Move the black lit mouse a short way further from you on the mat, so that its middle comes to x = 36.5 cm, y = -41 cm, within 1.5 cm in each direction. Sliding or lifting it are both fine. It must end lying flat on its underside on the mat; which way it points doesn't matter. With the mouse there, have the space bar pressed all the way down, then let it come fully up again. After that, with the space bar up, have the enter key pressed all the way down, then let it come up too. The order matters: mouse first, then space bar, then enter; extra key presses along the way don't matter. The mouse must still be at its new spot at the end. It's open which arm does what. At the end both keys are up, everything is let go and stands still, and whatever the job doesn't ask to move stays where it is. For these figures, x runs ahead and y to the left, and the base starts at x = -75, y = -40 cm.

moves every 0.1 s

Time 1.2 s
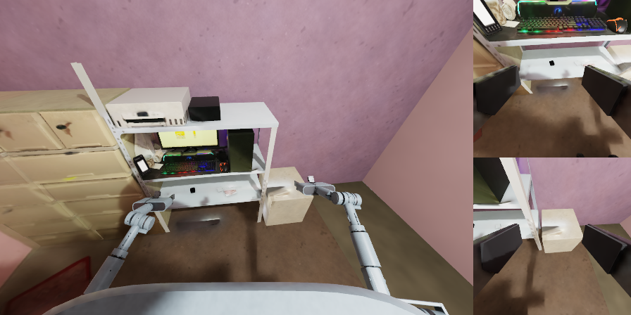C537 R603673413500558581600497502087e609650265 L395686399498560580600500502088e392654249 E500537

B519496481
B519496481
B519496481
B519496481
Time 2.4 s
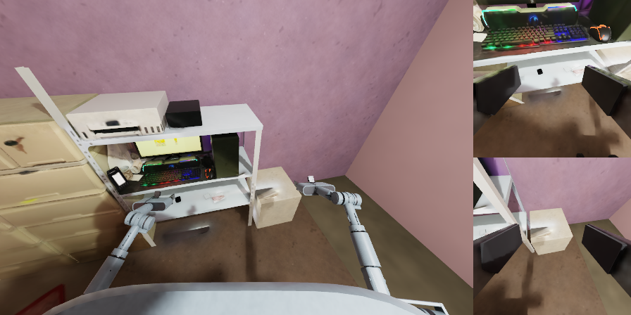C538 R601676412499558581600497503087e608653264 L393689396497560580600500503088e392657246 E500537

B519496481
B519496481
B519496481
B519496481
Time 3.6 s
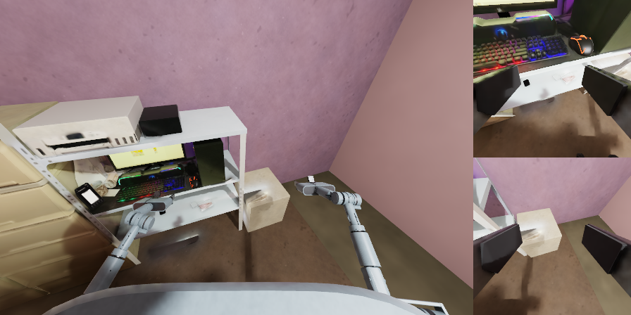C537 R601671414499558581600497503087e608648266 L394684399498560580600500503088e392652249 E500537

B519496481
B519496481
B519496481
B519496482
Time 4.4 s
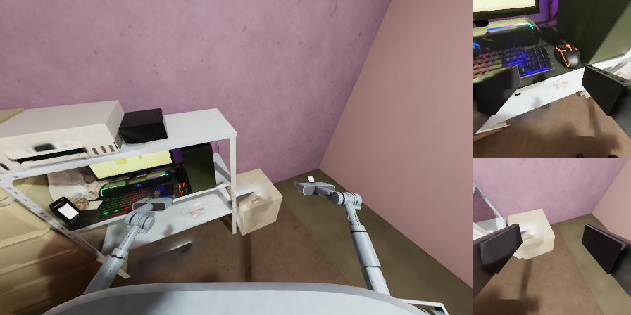C537 R597676410500558581600497502087e602653262 L390689398499560580600500502088e386656248 E500537

B519496481
B520496481
B520496481
B520496481
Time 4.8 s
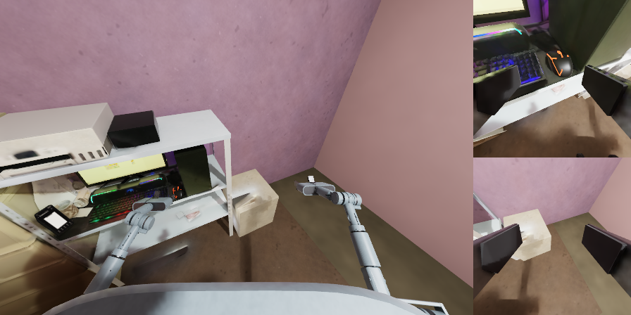C537 R599672414500558581600497503087e605649266 L391685399498560580600500503088e389653249 E500537

B519496481
B514497486
B509498491
B505499495
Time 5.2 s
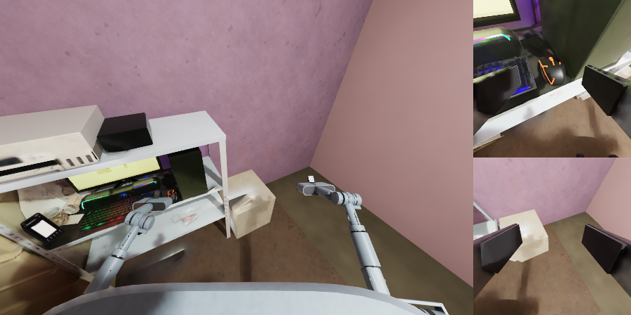C538 R599674412499558581600497503087e606651264 L392687398498560580600500503088e389655248 E500537

hold
hold
hold
hold
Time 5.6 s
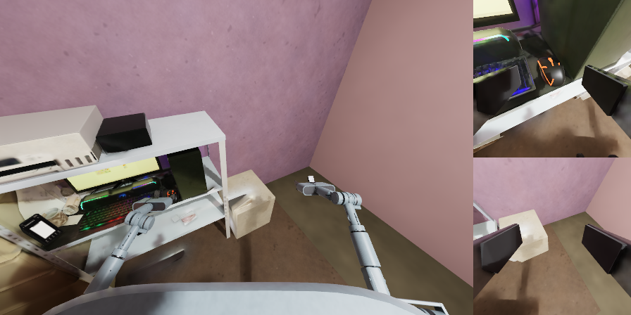C537 R603674415499558581600497504087e611650267 L395687398497560580600500504088e395654248 E500537

L500506502502499500482
L502510503504497500482
L502508501502498500494
L502508501501498500500
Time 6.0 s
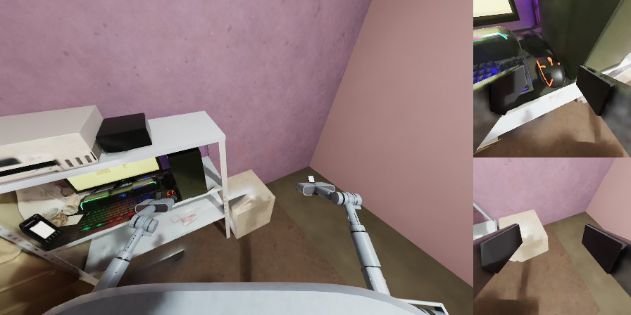C537 R603674415499558581600497504087e611650267 L396689399495557582600501506072e399655247 E500537

L501508503503498500500
L502508502503498500500
L501508501502498500500
L502507502502498499500
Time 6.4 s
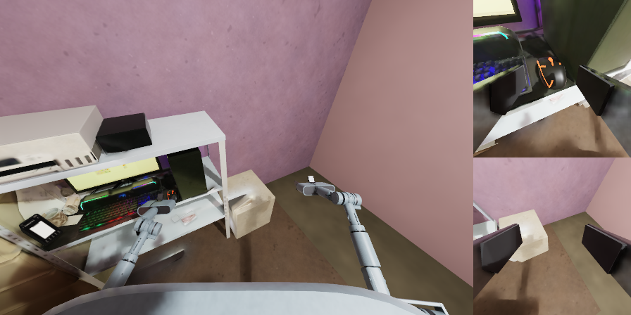C537 R603674415499558581600497504087e611650267 L396692401492553584600500509071e405655246 E500537

L501507502502498500500
L501506501502498500500
L501506501
L501505501501499500500e500500499
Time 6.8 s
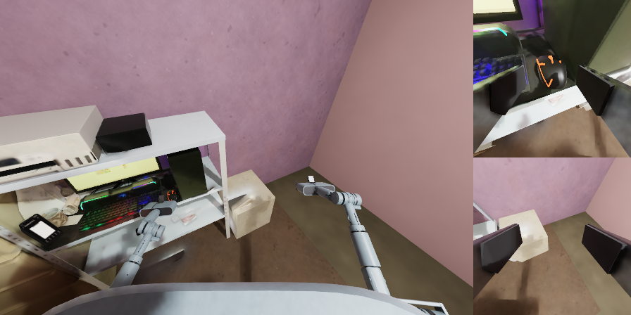C537 R603674415499558581600497504087e611650267 L397695401490551586599500512071e409655246 E500537

L501504501502499500500e499500499
L502504501
L500505500501499500500
L500503501
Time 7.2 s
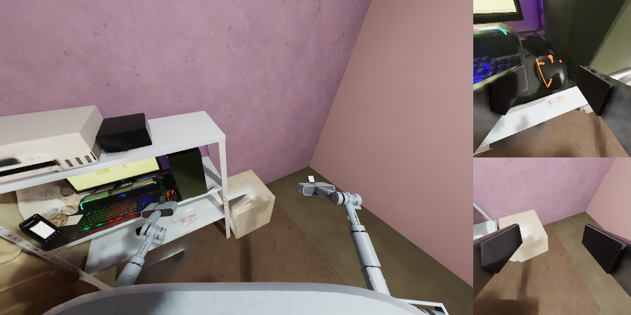C537 R603674415499558581600497504087e611650267 L397697402489549587599500513071e410655246 E500537

L501503501501499500500
L501502501
L501504500501499500500e495500500
L500503501e494500500
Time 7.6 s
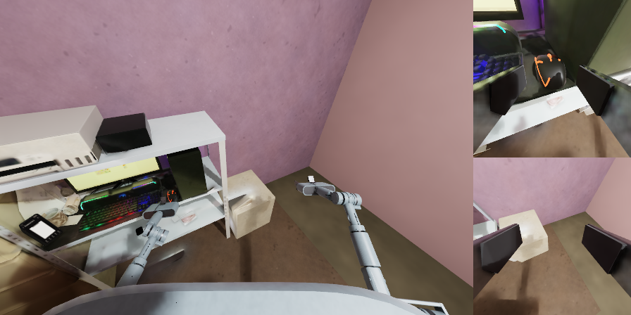C537 R603674415499558581600497504087e611650267 L397698402488547587599499514071e412655246 E500537

L501503501501499500500
L500503501
L501504500e499500500
L501503501501499500500e498500500
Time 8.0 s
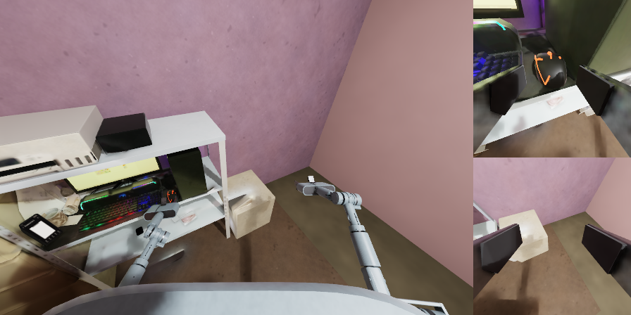C537 R603674415499558581600497504087e611650267 L398699402487546588599499516071e413655246 E500537

L500503501
L500502500
hold
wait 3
L500503503
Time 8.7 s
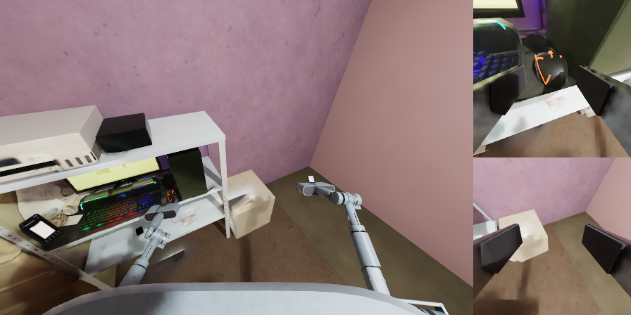C537 R603674415499558581600497504087e611650267 L397700402486546588599499516071e413655246 E500537

L499506505
L499506506501499500500
L499505505
L500506504e493500505
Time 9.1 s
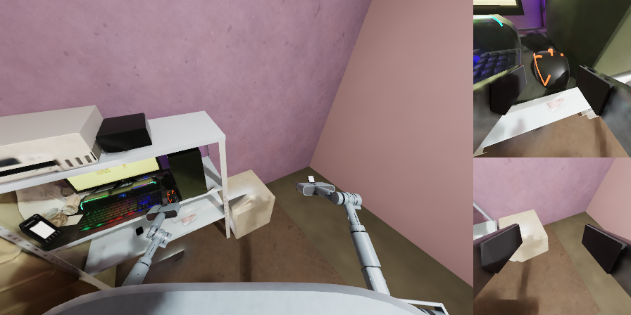C537 R603674415499558581600497504087e611650267 L397703405486545588599499517071e416654249 E500537

L500504504e489500504
L500503504
L500502503
L499502503
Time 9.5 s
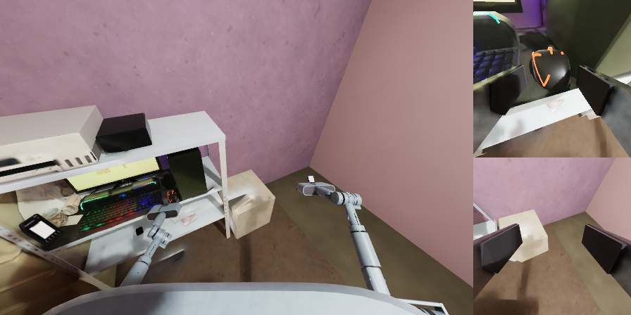C537 R603674415499558581600497504087e611650267 L397704406486545588599499517071e413654250 E500537

L499502503
L499501503e492500503
L499501503e490500503
L500501504
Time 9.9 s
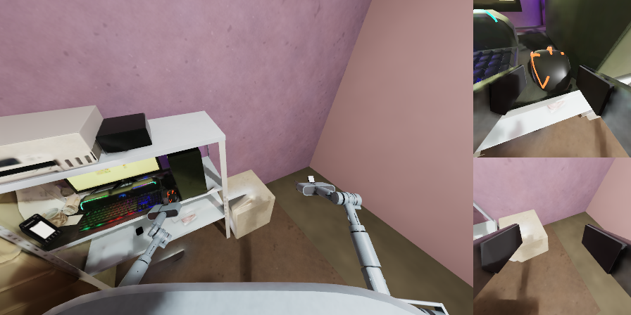C537 R603674415499558581600497504087e611650267 L397705407486545588599499517071e412654251 E500537

L499502503
L499501503
L499501503
L500500503e491500503
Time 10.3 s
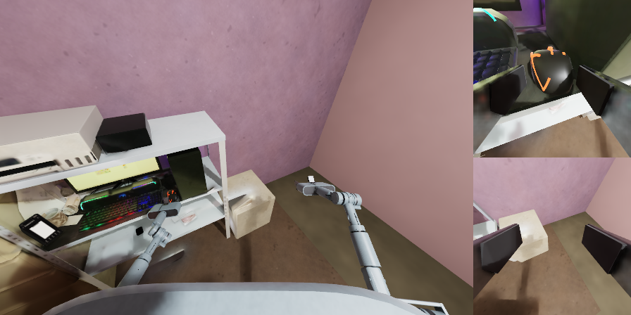C537 R603674415499558581600497504087e611650267 L396706409486545588599499517071e411654253 E500537

L499500503e490500503
L500500503
L499501503
L499501503
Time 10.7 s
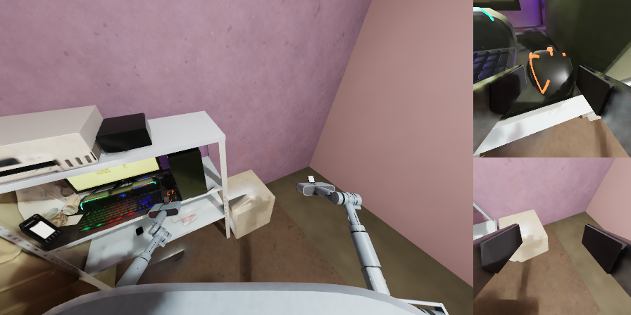C537 R603674415499558581600497504087e611650267 L396706410486545588599499517071e409654254 E500537

L499500502
L500500501500500500495e494500501
L500500501500500500495e494500501
L500500500500500500493
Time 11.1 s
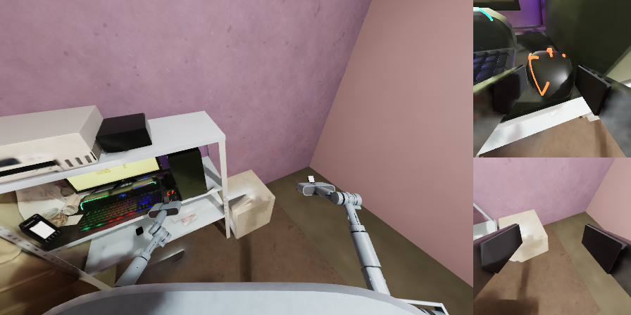C537 R603674415499558581600497504087e611650267 L396706410486545588599499517066e408654255 E500537

L500500500500500500493
L500500500500500500493
L500500500500500500493
L500499500500500500493
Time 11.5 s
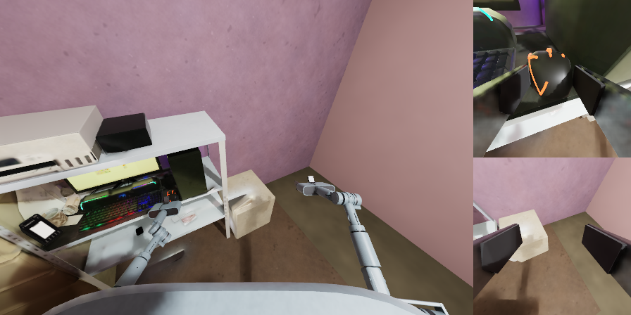C537 R603674415499558581600497504087e611650267 L396706410486545588599499517060e408654255 E500537

L500500500500500500495
L500500500500500500495
L500500500500500500506
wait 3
L500497500
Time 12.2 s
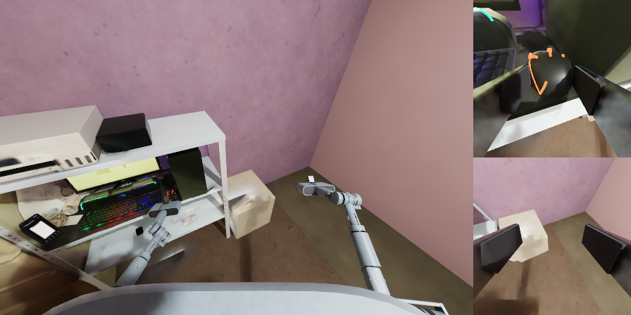C537 R603674415499558581600497504087e611650267 L396706410486545588599499517059e408654255 E500537

L499495499
L496496503
L493497506500499500506
L491498508
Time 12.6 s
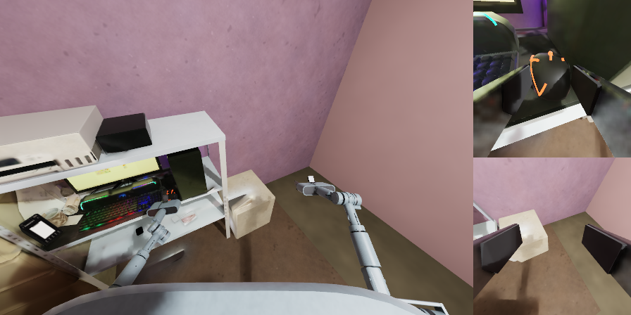C537 R603674415499558581600497504087e611650267 L394704412485545588598498517056e406654256 E500537

L490499510
L491500509500499500500
L492499510500499500506
L494499511
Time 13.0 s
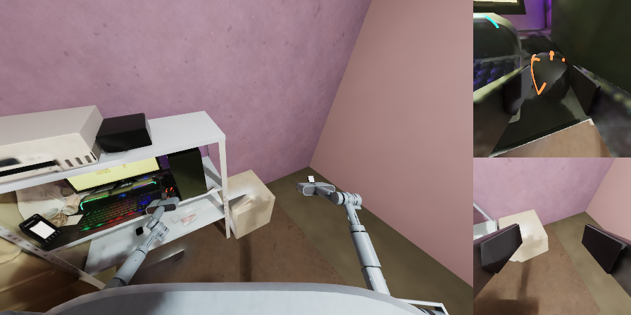C537 R603674415499558581600497504087e611650267 L391704416485545588598498518054e404653260 E500537

L496500507
L497500506
L496499508
L496499508e493497508
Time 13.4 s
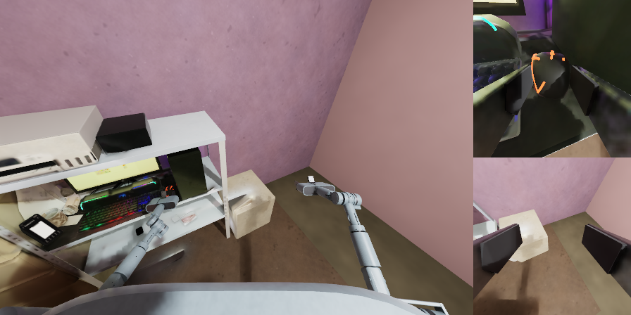C537 R603674415499558581600497504087e611650267 L389704419485545588598498518052e404652263 E500537

L496499507
L496500507
L497500507
L497499505
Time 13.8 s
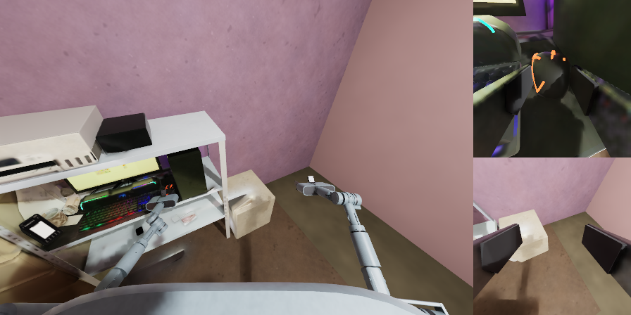C537 R603674415499558581600497504087e611650267 L388704422485545588598499518052e402651266 E500537

L497499505
L498500505
L498500505
L498499504
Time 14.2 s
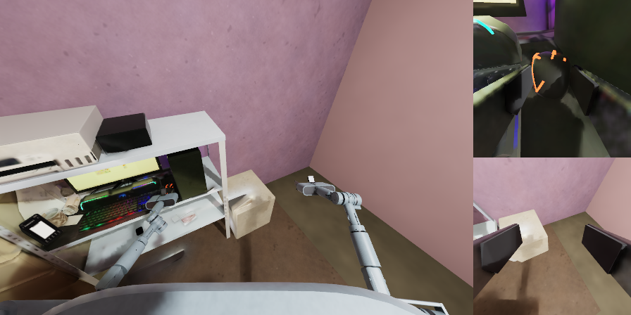C537 R603674415499558581600497504087e611650267 L387704423484545588598499518052e402650268 E500537

L498499504
L498500503
L499500502
L499500502
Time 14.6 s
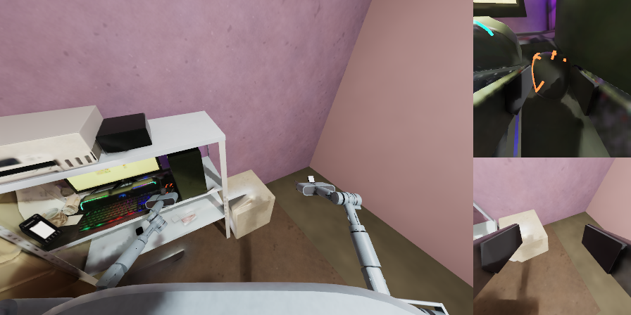C537 R603674415499558581600497504087e611650267 L386704424484545588598499518052e401650270 E500537

L499500503
L499501503
L498501503
L498501503
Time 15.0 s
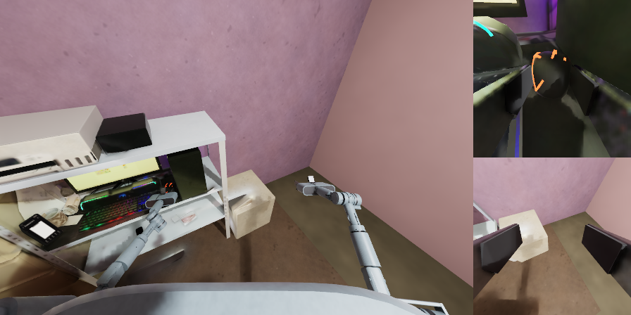C537 R603674415499558581600497504087e611650267 L385705426484545588598499518052e401649271 E500537

L499500502
L499501501
L499502502
L500502502
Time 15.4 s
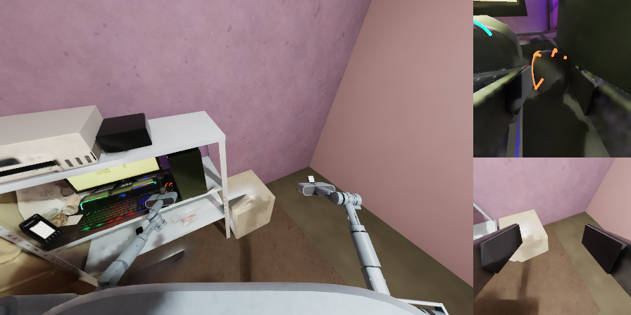C537 R603674415499558581600497504087e611650267 L385705426484545588598499518052e402649272 E500537

L500502501
L500502500
L500501500500500500518
L500500500500500500518
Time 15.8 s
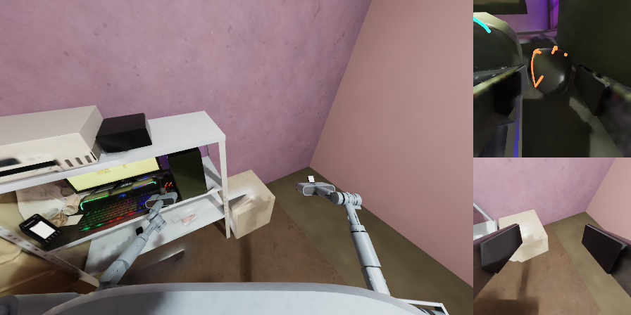C537 R603674415499558581600497504087e611650267 L384706426484545588598499518068e403649272 E500537

hold
hold
hold
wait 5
L500497502500506500500
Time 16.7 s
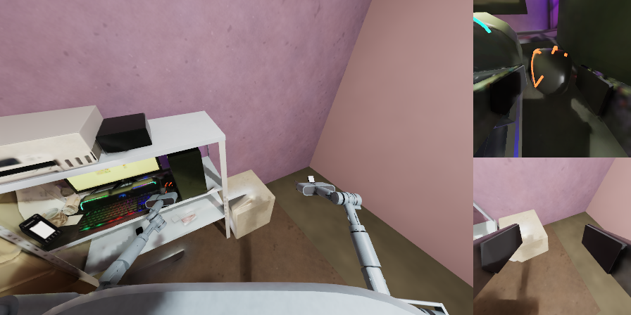C537 R603674415499558581600497504087e611650267 L385706427486545588599498516070e400648273 E500537

L501495505500512500500
L498496506500511500500
L496499505500509501500
L496500505500508501500
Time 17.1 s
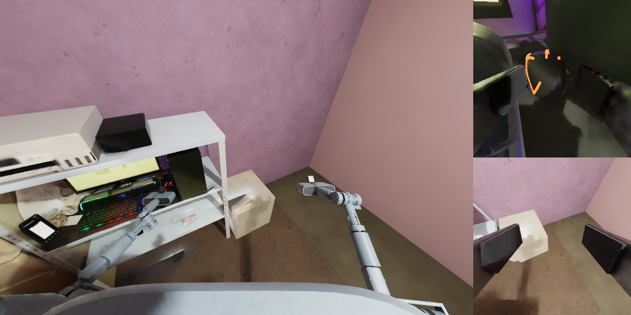C537 R602674415499558581600497504087e611650267 L385705429500545589600498501070e384645274 E500537

L496500505500506500500
L497499503500504500500
L498499502500503501507
L499500503500504501507
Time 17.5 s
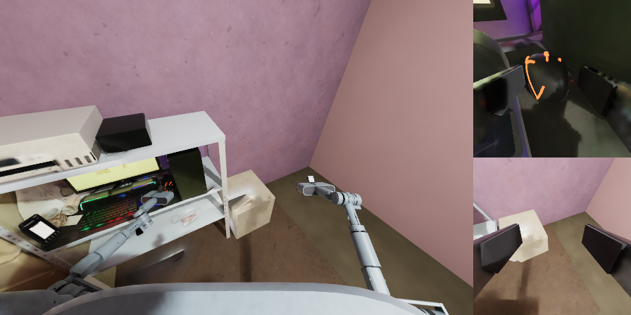C537 R602674415499558581600497504087e611650267 L385705430506545589600499494076e377642276 E500537

L499500504500504500500
L498500504500503500500
L498500503500503500500
L498500503500504500500
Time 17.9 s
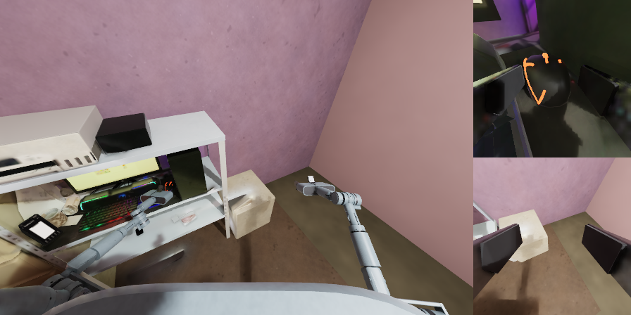C537 R602674415499558581600497504087e611650267 L385705432511545589599498488077e373640279 E500537

L498499503
L498499503500501500500
L500500503500502500500
L499500503500502500500
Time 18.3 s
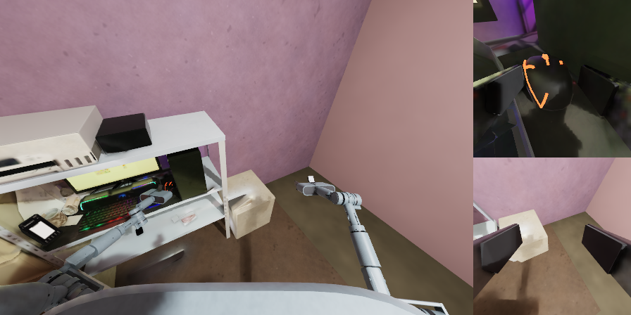C537 R602674415499558581600497504087e611650267 L384705433514545588599498485077e371638281 E500537

L499499504500502500500
L500499504500502500500
L499500503
L499500501500501500495
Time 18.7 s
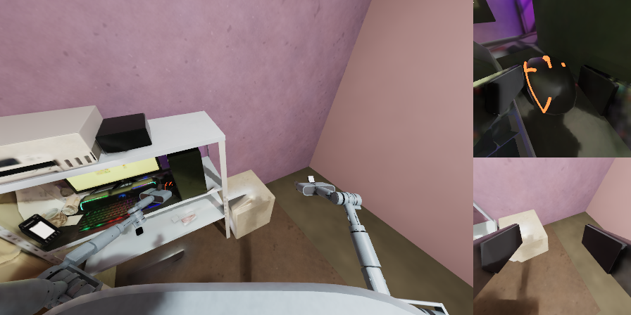C537 R602674415499558581600497504087e611650267 L384705434516545588598498483076e371636283 E500537

L500499500500500500495
L500499500500500500493
L501500500500500500493
L500500501500500500493
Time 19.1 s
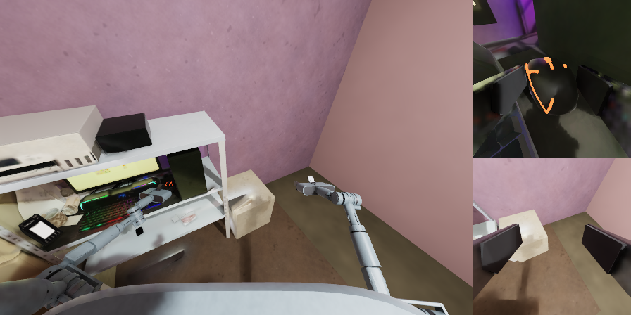C537 R602674415499558581600497504087e611650267 L383705434516545588598499482070e370636283 E500537

L501500500500500500495
L500500500500500500495
L500500500500500500506
hold
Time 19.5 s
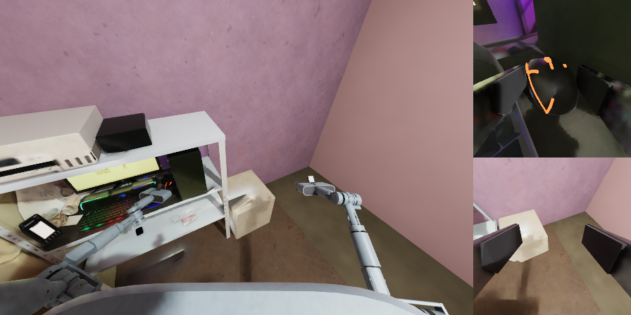C537 R602674415499558581600497504087e611650267 L383705434516545588598499482070e370636283 E500537

hold
hold
L500497500
L499495499
L498496499500499500500
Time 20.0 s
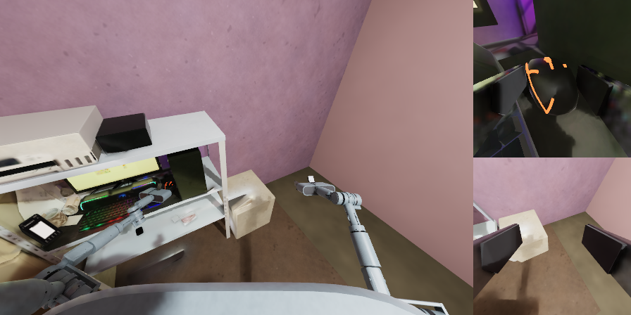C537 R602674415499558581600497504087e611650267 L384704434516545588599499483070e369636283 E500537

L497497499
L497499498500498500500
L496499498
L496500498500498500500
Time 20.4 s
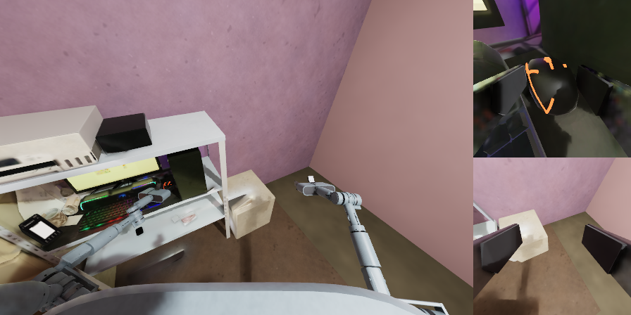C537 R602674415499558581600497504087e611650267 L382703433513545588599498486070e369636281 E500537

L498500499
L499500498
L502501497
L502501497
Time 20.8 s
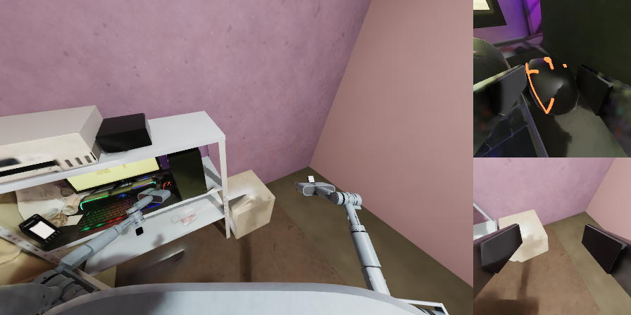C537 R602674415499558581600497504087e611650267 L382703432513545588599498487070e369637280 E500537

L501501497
L501501498
L501502498
L501502498
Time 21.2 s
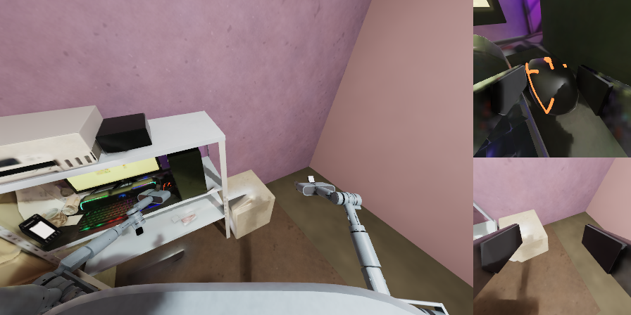C537 R602674415499558581600497504087e611650267 L382704431512545588599498487070e369638279 E500537

L501502499
L500502500
L500502500
L500501500500500500514
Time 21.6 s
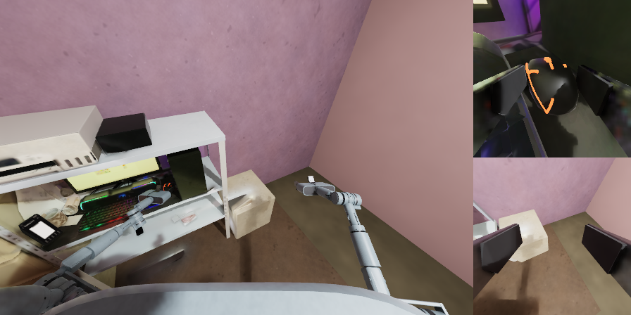C537 R602674415499558581600497504087e611650267 L382705431513545588599498487074e370638279 E500537

L500500500500500500511
hold
hold
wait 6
L499486495
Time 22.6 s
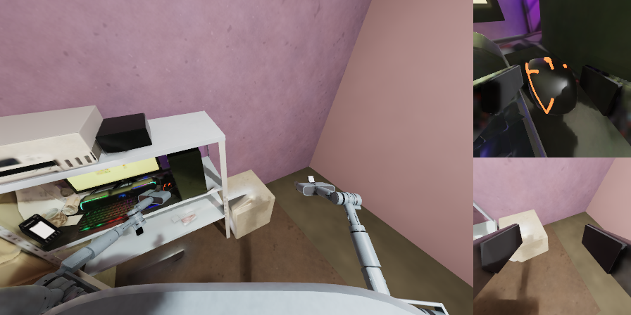C537 R603674415499558581600497504087e611650267 L383703431513545588599498487081e368637278 E500537

L498473489
L491470483498497501500
L483472480496494501500
L478473479495493500495
